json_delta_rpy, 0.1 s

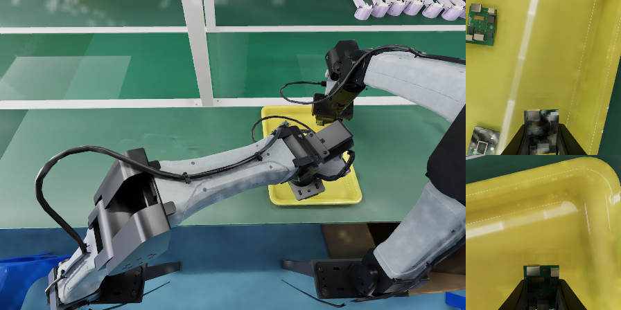R 426 -293 51, 19 -9 -98, -21 -98 5, 22. L 220 -201 50, 5 -40 -91, -97 -24 6, 22. Camera 57 -5 552, 45 -1 -89, -2 -100 1

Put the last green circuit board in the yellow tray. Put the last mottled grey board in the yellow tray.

{"right": {"position": {"x": -0.1, "y": -0.3, "z": -4.2}, "rotation": {"roll": 0.1, "pitch": 0.0, "yaw": -0.1}, "grip": 0.00}, "left": {"position": {"x": -0.6, "y": 0.0, "z": -5.5}, "grip": 0.00}}
